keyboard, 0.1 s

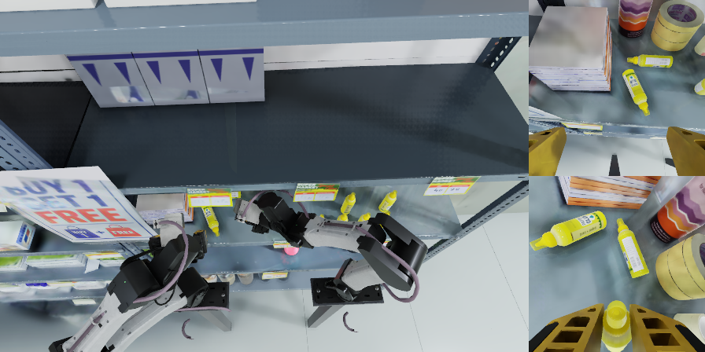R -57 886 416, -62 59 52, 29 -44 85, 19. L -233 798 301, -5 62 78, 99 -4 9, 82. Camera 984, -1 85 52, 100 1 0

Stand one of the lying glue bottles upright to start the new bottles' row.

R> d2 r1 w2 k1 e1 j1 x13 L> d3 f7 w2 k1 q1 x4
